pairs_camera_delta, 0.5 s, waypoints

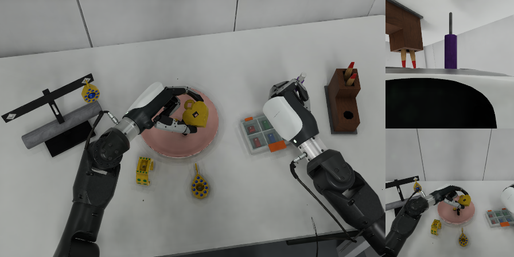R 237 -96 1092, 37 -53 76, -88 -47 10, 15, tips -57 136 171, -53 173 165, -41 122 106, -58 127 97, -85 124 93. L 6 -32 1102, 90 31 30, 21 -92 32, 60, tips -4 111 189, -5 192 182, 5 124 115, 23 129 113, 45 130 116. Camera 1093, 0 -46 -89

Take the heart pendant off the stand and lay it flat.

R: position x=+91 y=+10 z=-1 rotation rx=-4.1 ry=+15.3 rz=+20.2 grip=-15 thumb thumb_x=+0 thumb_y=+0 thumb_z=+0 index index_x=+0 index_y=+0 index_z=+0 little little_x=+0 little_y=+0 little_z=+0 | L: position x=+11 y=+25 z=-70 rotation rx=+1.7 ry=+17.8 rz=-19.5 grip=-19 thumb thumb_x=+0 thumb_y=-1 thumb_z=+0
